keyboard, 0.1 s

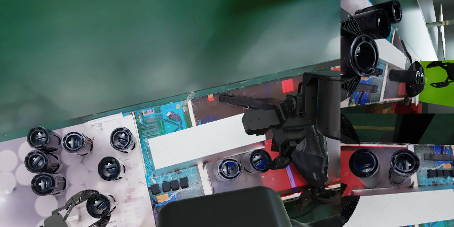R 258 1037 88, -17 93 -34, -20 30 93, 88. L -189 1083 -58, 80 36 48, 51 1 -86, 62. Camera 1206, 0 98 18, 100 0 0

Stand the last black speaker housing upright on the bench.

R> x1 L> f3 x33
